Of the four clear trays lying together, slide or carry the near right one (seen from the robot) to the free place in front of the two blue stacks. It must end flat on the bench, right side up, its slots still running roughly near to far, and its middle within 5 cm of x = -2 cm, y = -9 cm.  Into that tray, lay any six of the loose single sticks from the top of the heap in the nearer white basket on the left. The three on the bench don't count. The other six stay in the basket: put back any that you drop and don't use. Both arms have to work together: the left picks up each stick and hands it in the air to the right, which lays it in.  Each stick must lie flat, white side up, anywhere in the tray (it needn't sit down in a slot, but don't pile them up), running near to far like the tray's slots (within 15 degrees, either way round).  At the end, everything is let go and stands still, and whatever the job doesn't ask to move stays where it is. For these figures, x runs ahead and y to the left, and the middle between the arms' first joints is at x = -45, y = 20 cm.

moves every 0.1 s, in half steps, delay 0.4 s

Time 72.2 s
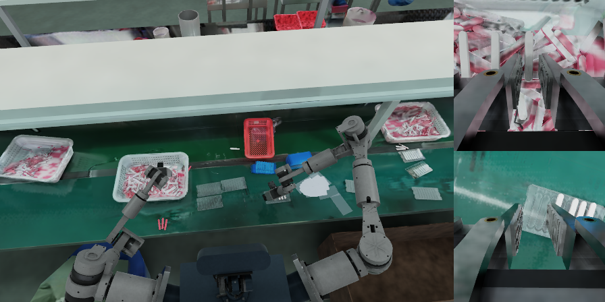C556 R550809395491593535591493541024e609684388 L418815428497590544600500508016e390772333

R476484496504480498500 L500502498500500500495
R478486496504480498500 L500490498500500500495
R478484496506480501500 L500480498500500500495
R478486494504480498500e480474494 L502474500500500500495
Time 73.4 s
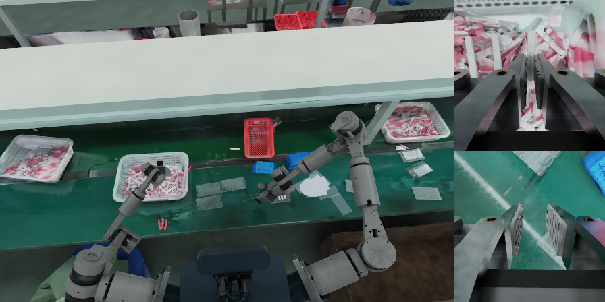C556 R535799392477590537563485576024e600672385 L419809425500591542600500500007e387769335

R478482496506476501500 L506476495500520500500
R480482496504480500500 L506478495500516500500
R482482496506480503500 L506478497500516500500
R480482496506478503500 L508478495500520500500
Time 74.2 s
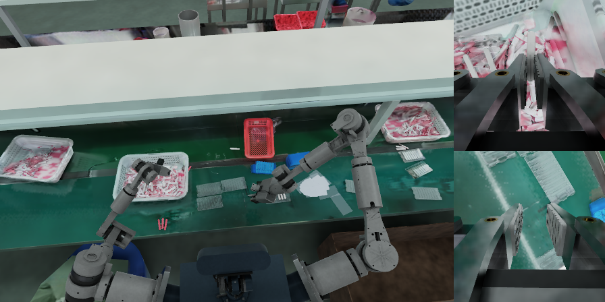C556 R526792390464587534535479591024e599664383 L423800423512591541596500472007e381765338

R492490501504490502500 L502488496500508500500
hold
Re492494497
Re490492497
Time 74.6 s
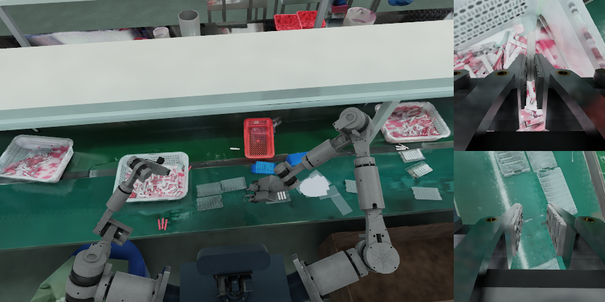C556 R522789389457585530519476595024e599660381 L425795421517591539591500459007e379763340

hold
hold
hold
hold
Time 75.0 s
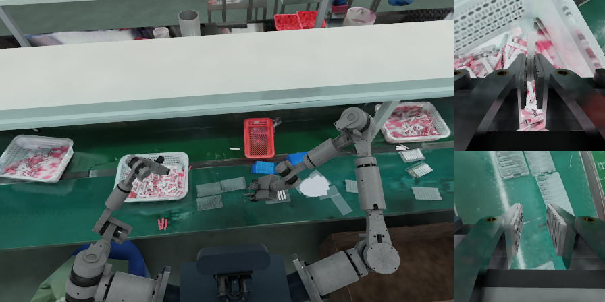C556 R522788390456585530518475595024e600659380 L425793421518590539590500457007e379762340

L520496502502506500500e505496506
L570486502504524500500e516486521
L633476497508548503500e533474539
L684466484514566505500e549460554
L710464462515578507500e559448561
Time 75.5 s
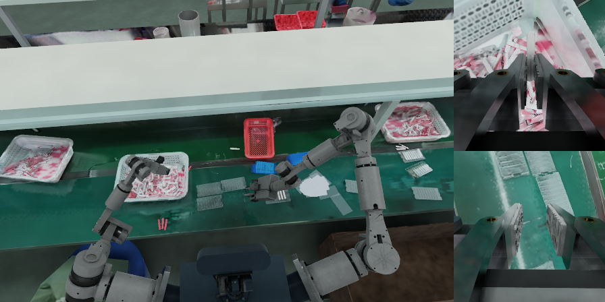C556 R522788389456585530518475595024e599658380 L426793421518590539590500457007e379762341

L716468440515584511500e569438564
L697478423515582513500e573432561
L675488409515580513500e570430552
L638500410515570515500e564432544
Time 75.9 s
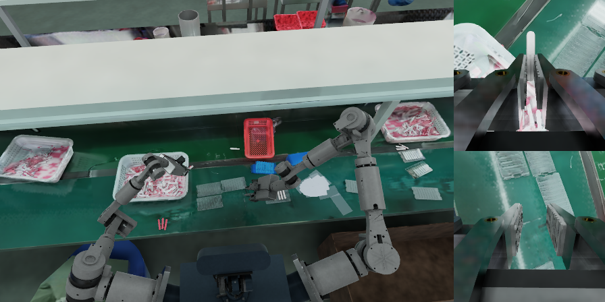C556 R522787389456585530518475595024e599658380 L456788419531588535566507425007e386756349

L601506422513556515500e557438533
L567510440507542513500e544454522
L537508465503524506500e527472512
L511502489502508502500e508490505
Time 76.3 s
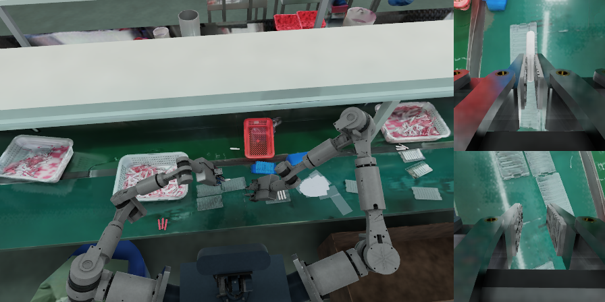C556 R522787389456585530518475595024e599658380 L497785401541589522510520403007e400742360

hold
hold
hold
hold
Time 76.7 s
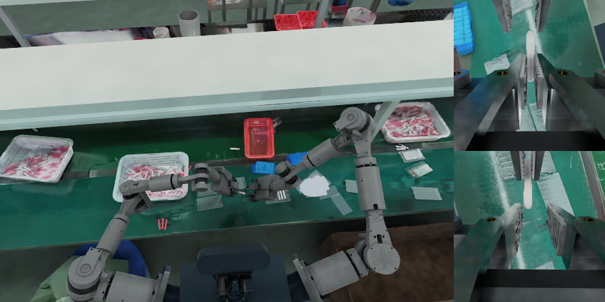C556 R522787389456585530518475595024e599658380 L510787389540590515482524405007e409734365

R494500497498500500496
R492500497
R490500501
R492502499
R492500499
R494500499
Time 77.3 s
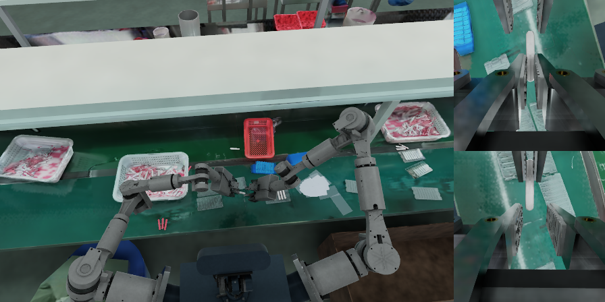C556 R521787389456585530517476595023e599658380 L510787389540590515482524405007e409733365

R494500499
R494500499
R494500499
R496500500
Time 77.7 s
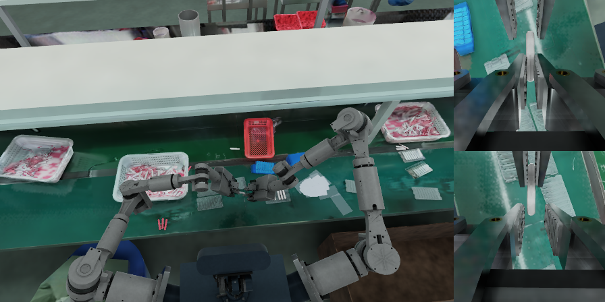C556 R520788389456585529517476596020e597658380 L510787389540590515482524405007e409733365

R496500500
R496500500e484496497
R494500499e484496497
R494500499
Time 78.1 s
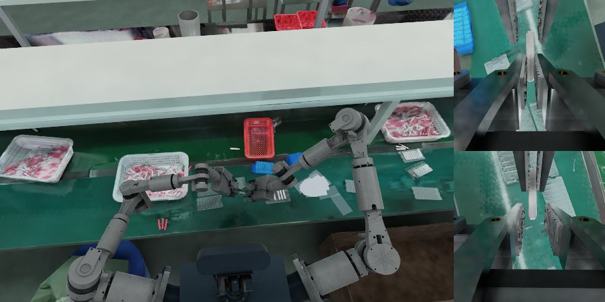C556 R519788389456585529517476596020e596658380 L510787389540590515482524405007e409733365

R496500500
hold
R496500500502500500495
R494502499502500500495
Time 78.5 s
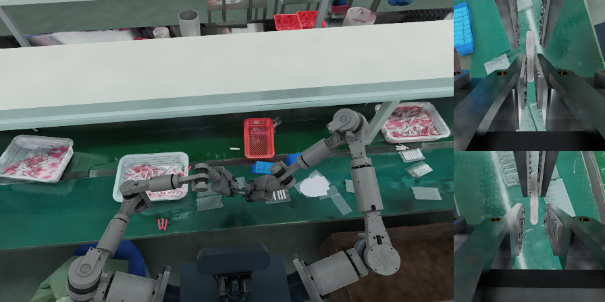C556 R517788389456585529517476596020e594658379 L510787389540590515482524405007e409733365

R496500500500500500493
R500500500498500500494e492492495
R500500500500500500495
R500498502502500500495
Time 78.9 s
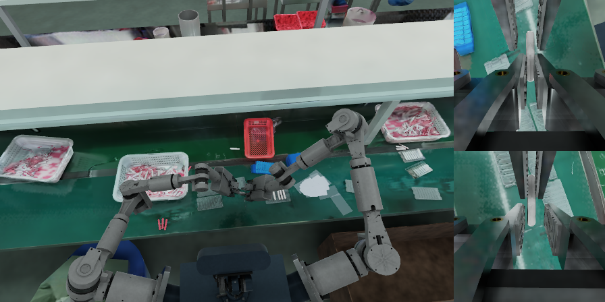C556 R516788389456584530517475595015e593658379 L510787389540590515482524405007e409733365

R500500500500500500495
R500500500500500500495
R500500500500500500495
R500500500500500500495
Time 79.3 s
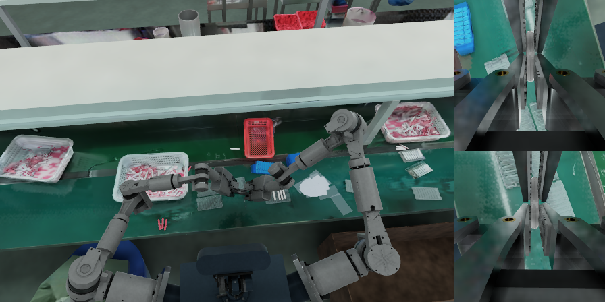C556 R516788389456585530518475595008e592657379 L510787389540590516482524405007e409733365

R500500500500500500495 L502500500500500500516
R500500500500500500507 L500500500500500500516
R508492499 L492490501500500500512
R518484498 L484482503
R520480498 L482480504
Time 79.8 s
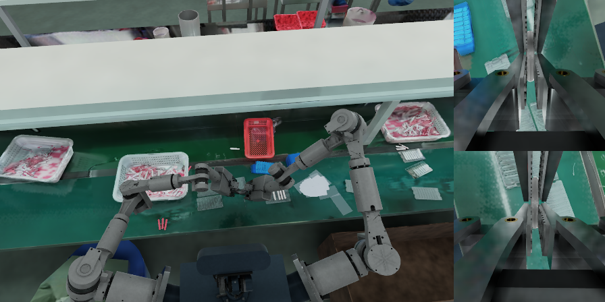C556 R516788389456585530518475595006e593657379 L510787390540590516482524405009e408733365

R518480498 L484482505
R510490499 L490490503
R504498502 L498498502
hold
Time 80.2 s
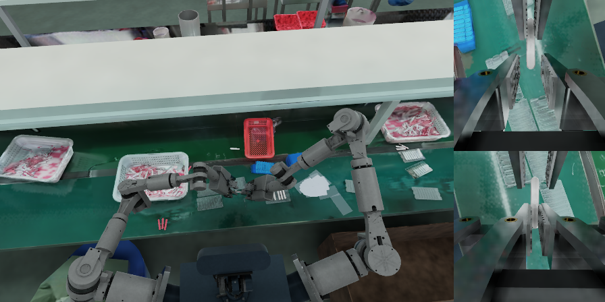C556 R518786388456584530517475595007e594656378 L508785390539591515482524405021e407732365

hold
hold
hold
R502504504498506500500e500504502
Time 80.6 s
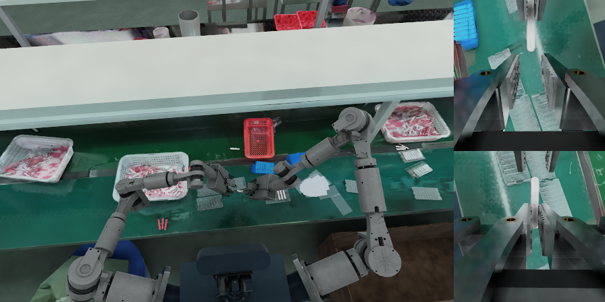C556 R520784388456584530517475595007e596654378 L506783390540590516482524405021e406732366

R509516513492520501500e505520510
R520534524486540505500e514544523
R531550531481556506500e521566532
R548564530477568506500e529582535
R566576530475578506500e535594533
R578582523476582504500e540598528
R587580514478582500500e540596520
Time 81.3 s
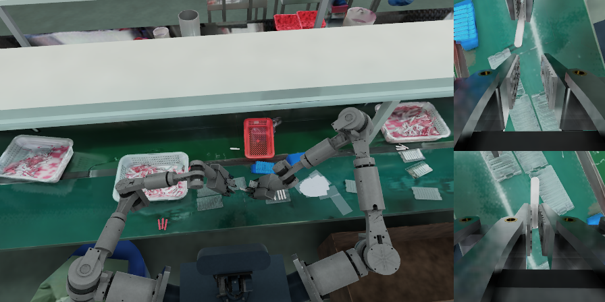C556 R524790393462586534543485589007e599662381 L506783390540590516482524405021e406732366

R588576500480574498500e539590513
R583566493484564497500e538576507
R569550490488550497500e528558502
R539528491492528497500e518532500
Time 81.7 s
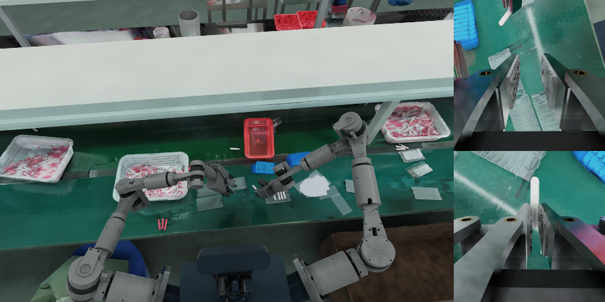C556 R541806398481591536588499548007e607680387 L506783390540590516482524405021e406732366

R516512497498510498500e506512501
hold
hold
hold
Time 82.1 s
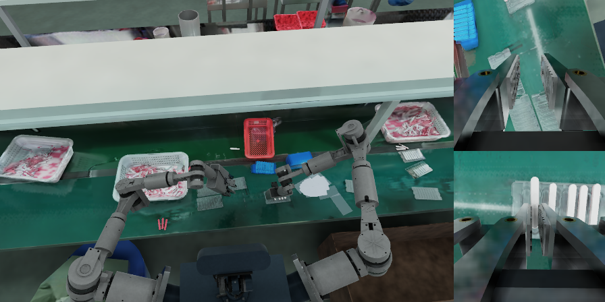C556 R554817397496595532599499515007e612692388 L506783390540591516482524405021e406732366

hold
L495498506500496498500e496506498
L486494523500484496500e491518493
L470488546499468492500e487530487
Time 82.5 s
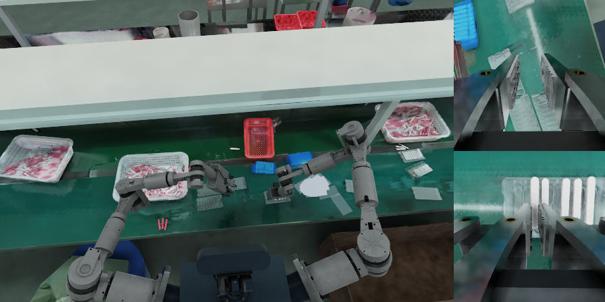C556 R555817397497595532599499512007e613694388 L506783390540591516482524405021e405732366

L448488568497452490500e480546478
L423490582495436486500e477558470
L394496591493424483500e469566463
L362508590491416483500e468570455
L336520580489410483500e468570449
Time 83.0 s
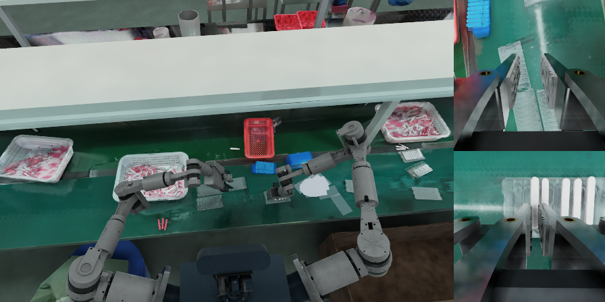C556 R555817397497595532599499512007e613694388 L501780398540589522500524403021e403736364

L312534566487406483500e469570445
L300544543487406485500e471564443
L294552516485408487500e473558441
L308554493487416491500e477550446
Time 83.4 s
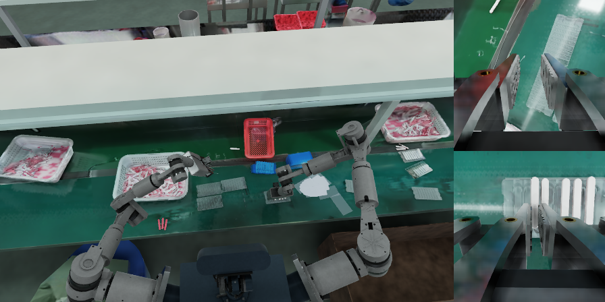C556 R555817397497595532599499512007e613694388 L475780418531586540558517420021e397750356

L337548478491428493500e480540452
L382538474492448495500e485528465
L427524482494468497500e492516479
L474508494498488498500e499506492
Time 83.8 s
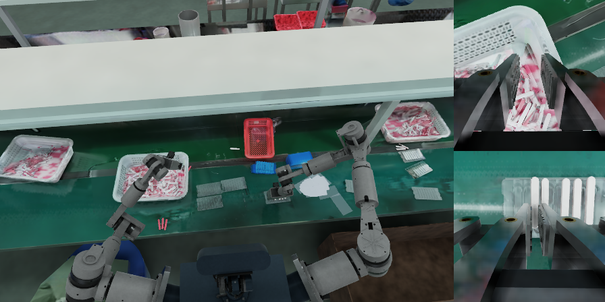C556 R555817397497595532599499512007e613694388 L427790426506589546599502484021e391763343

hold
hold
hold
hold
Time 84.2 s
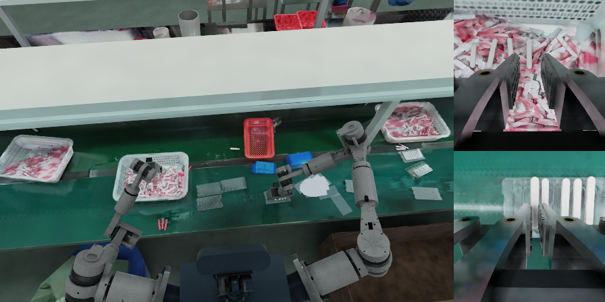C556 R555817397497595532599499512007e613694388 L409796422496591542599500511021e388768337

R498502500 L500512502
R496506502498500500500 L499524506
R496508502 L499524506
R498504502 L499524506
R500502500 L499526506
L500524504
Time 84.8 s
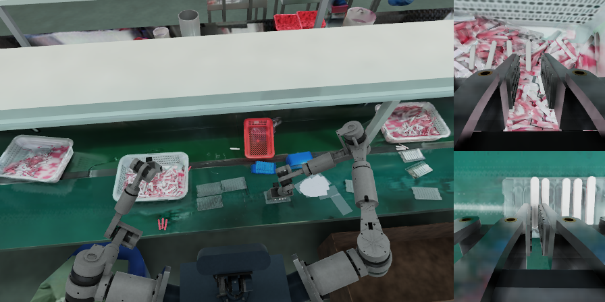C556 R555818397497595532599499512007e613694388 L410798423496590543599499511021e388769337

R500500498500498500514 L499524506
R498500498500498500513 L499526506
R500500502500500500510 L500524504
R496488500500496500509 L500526504
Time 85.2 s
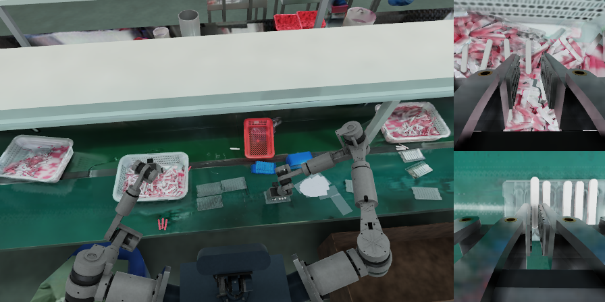C556 R555818398497595532599499512007e612694388 L410802424496590543599499511021e388770335

R494476497500492500508 L499526506
R492476497500492498506 L499524506
R486478499502486498500e484474501 L500526504
R480480496504480496500 L500526502
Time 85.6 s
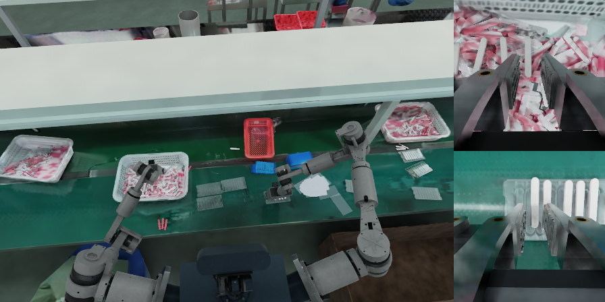C556 R555818397497595532599499513019e612694388 L410807426496590543599499511021e388771333

R480482496504478496500 L498526502
R478484494504478498500 L500518502
R478482494506478497500 L500514500
R478482494504476496500 L500506498500500500495e490496501
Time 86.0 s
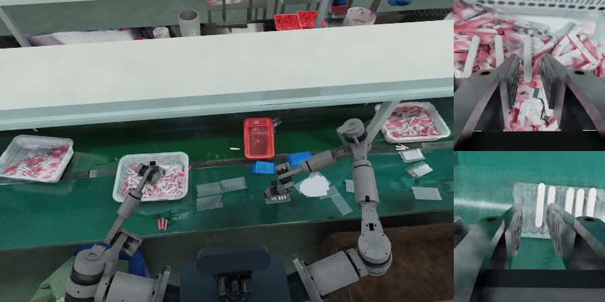C556 R552813397495594532597497523024e611689388 L409813427496590543599499511021e388772332

R478484494504476498500 L500502498500500500495e488494503
R480484496506478499500 L498502500500500502493
R478482494504478496500e480474496 L500502498498500500494
R478482494504478498500e480472496 L500502498498500500495
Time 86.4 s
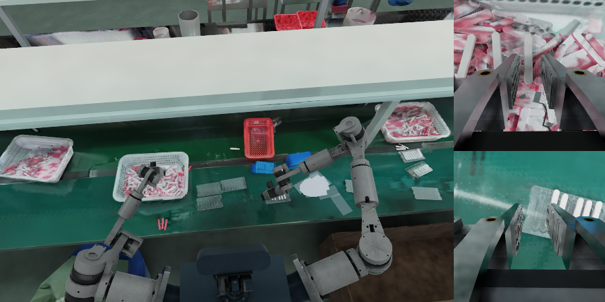C556 R548810396492594534593494537024e608686388 L409815428496590544599499511021e388773331

R478482496506478499500 L500502498500500500495
R480482494506476499500 L502502498500500500495
R478482494504476498500 L502502498500500500495
R480482496504478498500 L502490498500500500495
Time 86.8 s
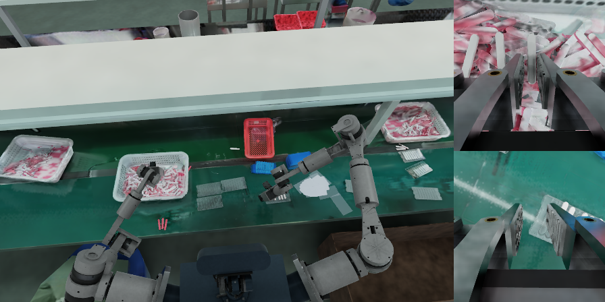C556 R544806395488593536585491552024e605682387 L408815428495590544599500511011e387772331

R478482496506478501500 L502480498498500500495
R478482494506478501500 L500474500500500500495
R480482494506478499500e485472493 L500472502500500500507
R480484496506478501500e485470493 L506474499500510498500
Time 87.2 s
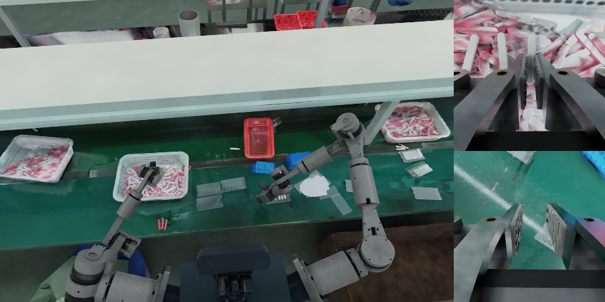C556 R538802393482591537573487567024e602677387 L409815428495590543599500511007e387772332

R480484496506478501500 L510472497502520498500
R484484497504480498500 L507476493500520500500
R488488497502486500500 L505484494500514500500
R486488497504486502500 L504482496500514500500
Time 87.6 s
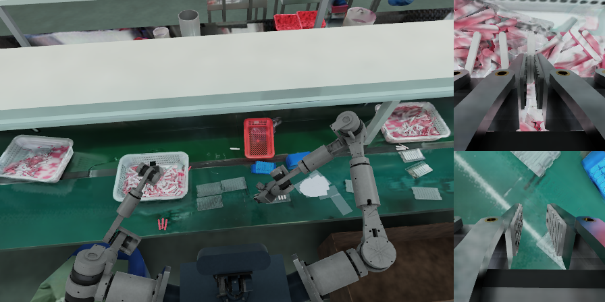C556 R535799393477590537563485576024e601673386 L410811427496591542600500509007e387771333

R482484494506480501500 L507476493500520500500
R482482494506478501500 L506474495500522500500
R486488497504486500500 L506482497500514500500
R488488497502486500500e493478491 L506482497500514500500
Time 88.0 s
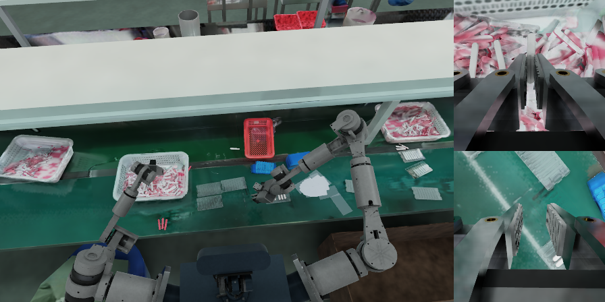C556 R531796391471589536550482585024e600669384 L412806425503591542600500494007e383769334

R482486494504480502500e495472490 L508478495500520500500
R482482498506480503500 L506474495502522500500
R490488499504488500500 L504482496502514500500
R490488499504486500500 L504482496500512500500
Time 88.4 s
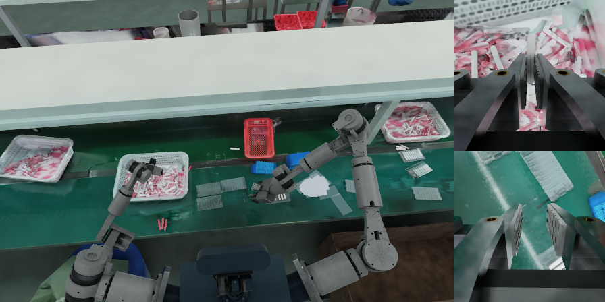C556 R528793391466588535540480589024e600667384 L413802424508591542598500482007e381768335

R482486494504480502500 L509478493500520500500
R480482496504478502500 L508472495500522500500
R488488497504486502500 L504482496500514500500
R498496502 L502494500
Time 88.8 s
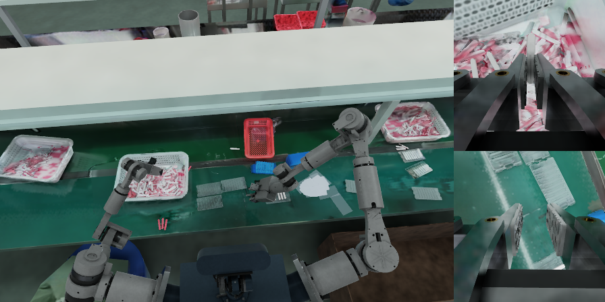C556 R524790390461586533528477593024e600662382 L415798423514590541595500469007e378766336

Re494494497
Re492492495
hold
hold
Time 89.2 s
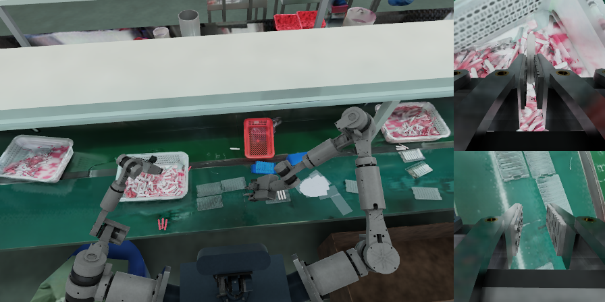C556 R521787389456584530517475595024e600659381 L417793422518590539590500457007e376763338

hold
hold
L520496502502506500500e505496506
L576484507506524501500e518486524
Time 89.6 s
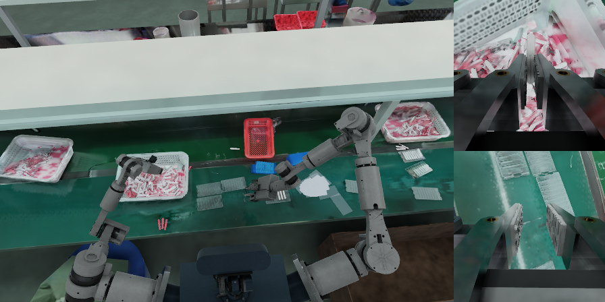C556 R522788389456585530518475595024e600659380 L417793422519590539590500457007e376763338

L646472505510548503500e536472545
L703462492514566505500e553458561
L734460468515578507500e564446570
L740464440515584509500e574436571
L724476417517584514500e579428567
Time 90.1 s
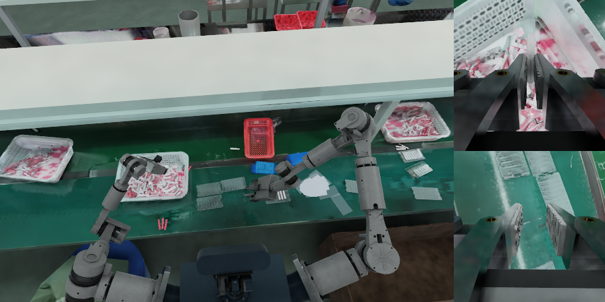C556 R522788389456585530518475595024e600659380 L427792423523589539584502446007e378761341

L693490402517580516500e577426557
L653504401513570517500e574428547
L612512411511558517500e565434536
L570514434509542513500e548450522
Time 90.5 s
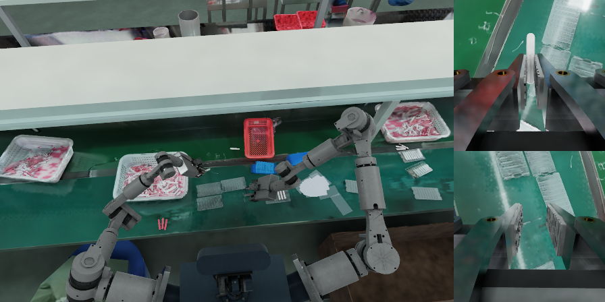C556 R522788389456585530518475595024e600659380 L482784410540587528532516406007e394748356

L535510463505522508500e527470512
L513504489502508504500e512488505
hold
hold
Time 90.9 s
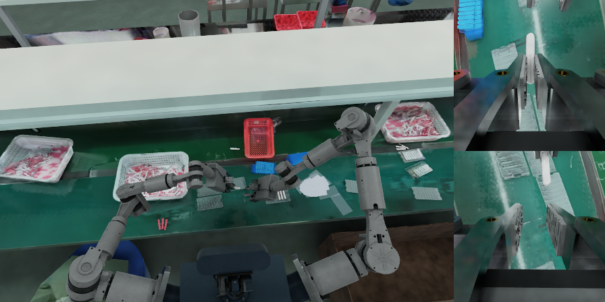C556 R522788389456585530518475595024e600659380 L509786391541590517486524404007e406736364

hold
hold
R494500499500500500496
R490500499
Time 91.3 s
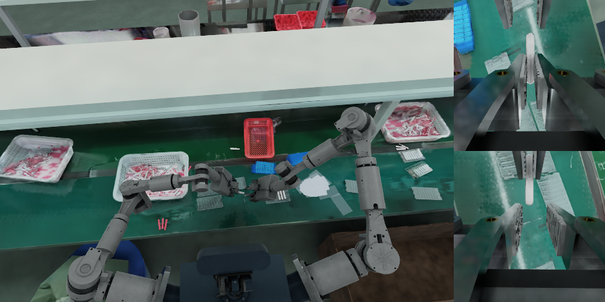C556 R522788389456585530518475595024e600659380 L510787390539591516482525405007e409733365

R490502499
R490502499
R492500499
R494500501
R494502501
R494502499e486494497
